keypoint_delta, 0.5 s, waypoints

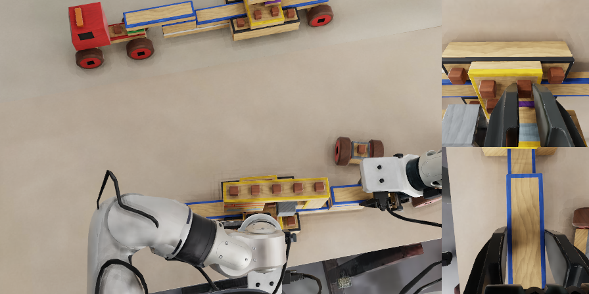R 238 865 207, -50 86 -4, -8 -1 100, 31. L 55 867 152, -1 95 30, -100 1 -5, 13. Camera 929, 0 95 32, 100 0 0

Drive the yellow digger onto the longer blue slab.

R500501500502499483500499515 L503497499519501504494500502
